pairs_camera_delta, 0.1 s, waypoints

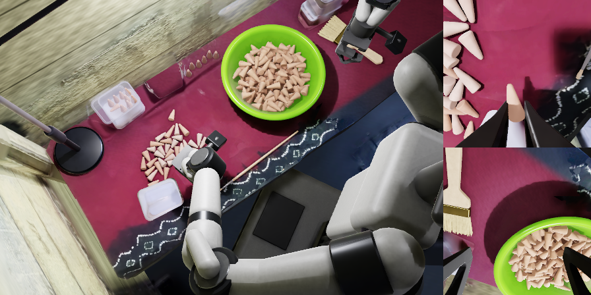R 341 -266 1081, 0 26 96, -45 86 -23, 89. L -72 69 1130, -2 25 97, 77 62 -15, 15. Camera 1168, 1 -26 -96

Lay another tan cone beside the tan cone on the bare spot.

R: position x=-1 y=+0 z=+0 rotation rx=+0.2 ry=-0.2 rz=-0.1 | L: position x=-27 y=-39 z=+12 rotation rx=-0.9 ry=-0.1 rz=-1.0 grip=-3
